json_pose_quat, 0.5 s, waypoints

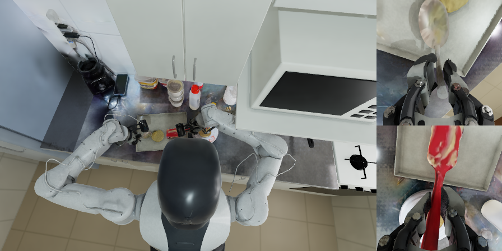R 409 -3 109, 2 45 -90, 94 29 16, 14. L 360 305 57, 12 -24 -96, -89 -45 0, 10. Camera 41 -15 1126, 36 1 -93, 2 -100 -1
{"right": {"position": [0.409, -0.003, 0.109], "rotation": [0.126, -0.566, -0.792, -0.191], "gripper": 0.014}, "left": {"position": [0.360, 0.305, 0.057], "rotation": [0.073, 0.843, -0.521, 0.116], "gripper": 0.010}}

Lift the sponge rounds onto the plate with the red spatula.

{"right": {"position": [0.411, 0.010, 0.107], "rotation": [0.127, -0.558, -0.798, -0.190], "gripper": 0.000}, "left": {"position": [0.355, 0.317, 0.055], "rotation": [0.071, 0.849, -0.511, 0.113], "gripper": 0.000}}
